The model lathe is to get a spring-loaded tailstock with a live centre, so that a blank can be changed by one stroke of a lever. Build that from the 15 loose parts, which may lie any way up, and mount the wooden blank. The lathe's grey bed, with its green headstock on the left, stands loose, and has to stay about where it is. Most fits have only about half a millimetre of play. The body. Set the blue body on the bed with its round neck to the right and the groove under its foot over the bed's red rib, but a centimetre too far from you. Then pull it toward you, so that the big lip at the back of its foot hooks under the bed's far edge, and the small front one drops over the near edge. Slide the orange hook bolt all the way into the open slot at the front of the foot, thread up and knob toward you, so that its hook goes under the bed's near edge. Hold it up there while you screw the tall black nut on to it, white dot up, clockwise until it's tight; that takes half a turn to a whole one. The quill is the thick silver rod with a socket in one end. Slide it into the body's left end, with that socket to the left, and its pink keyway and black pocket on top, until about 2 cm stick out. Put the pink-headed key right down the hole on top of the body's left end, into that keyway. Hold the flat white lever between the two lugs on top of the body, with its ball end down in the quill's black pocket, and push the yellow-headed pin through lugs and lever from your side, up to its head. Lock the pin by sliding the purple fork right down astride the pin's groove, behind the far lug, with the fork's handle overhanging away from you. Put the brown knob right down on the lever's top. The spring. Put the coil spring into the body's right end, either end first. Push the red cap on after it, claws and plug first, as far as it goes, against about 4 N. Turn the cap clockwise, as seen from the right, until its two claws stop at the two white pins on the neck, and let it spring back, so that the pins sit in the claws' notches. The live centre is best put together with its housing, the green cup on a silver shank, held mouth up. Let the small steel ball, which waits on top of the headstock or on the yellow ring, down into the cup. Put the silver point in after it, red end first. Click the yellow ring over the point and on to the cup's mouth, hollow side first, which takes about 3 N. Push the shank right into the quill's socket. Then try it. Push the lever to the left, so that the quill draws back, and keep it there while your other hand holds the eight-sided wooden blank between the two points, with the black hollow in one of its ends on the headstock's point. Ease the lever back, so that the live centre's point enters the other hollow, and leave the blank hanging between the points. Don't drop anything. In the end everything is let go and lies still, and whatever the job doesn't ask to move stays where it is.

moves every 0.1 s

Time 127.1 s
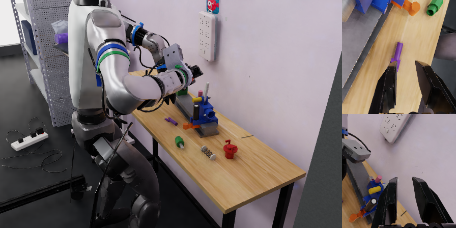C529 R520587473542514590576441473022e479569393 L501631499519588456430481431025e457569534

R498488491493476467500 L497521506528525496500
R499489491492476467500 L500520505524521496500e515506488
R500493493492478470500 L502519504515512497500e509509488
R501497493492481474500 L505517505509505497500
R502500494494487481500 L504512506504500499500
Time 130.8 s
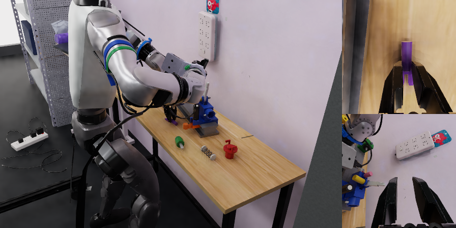C529 R519583470510512599540409507022e486565395 L503648498515596476415500447013e465576523

hold
hold
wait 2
R500510497 L500497500
R500521495 L500493500
R500532500 L501483500
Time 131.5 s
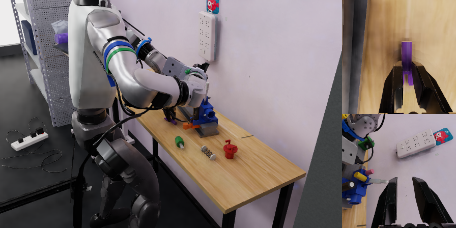C529 R520587469511512599539408507022e486567396 L502647498514596477415500447013e464575525

R498540505 L503475499
R499530512 L509459496495507492490
R499517515 L513449491490514485490
R498506511 L521439486488520480490
R498503506 L528435476487524479490
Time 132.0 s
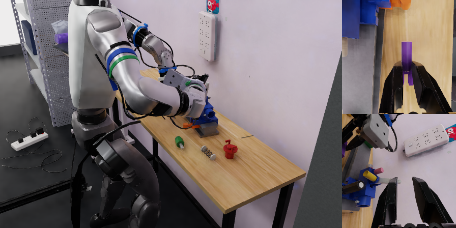C529 R520596473511512599539408507022e487574401 L504632498522592468410506457013e461568533

R497501503 L534434475489526480490
R497500503 L536435477492527480490
R497500503 L536439478495530480490
R497500503 L536442481497532480490
R497499502 L528457487500529483490
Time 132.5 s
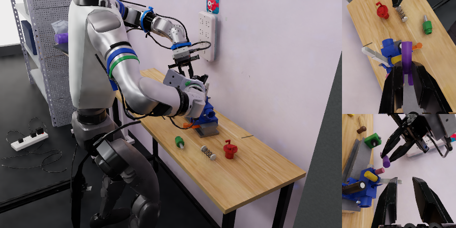C529 R520596474511513599540409508022e487574401 L519605488526580446405530500013e468558534

R498499501 L521469490501527485490
L512482496501519489490e509500493
L509487498501514491490
L507490499500507494490
L506492500500503496490
